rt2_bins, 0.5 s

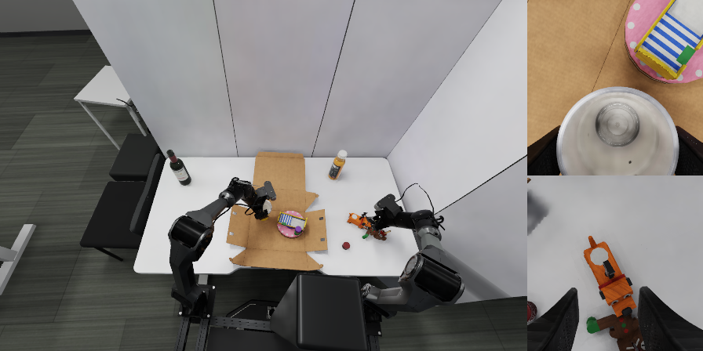R 303 -371 142, 44 31 -84, 57 -82 0, 41. L 343 75 112, 10 -33 -94, -94 -34 2, 72. Camera -83 47 1022, 55 3 -84, 3 -100 -1

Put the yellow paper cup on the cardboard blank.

0 128 128 128 128 128 128 149 129 125 114 128 127 128 83
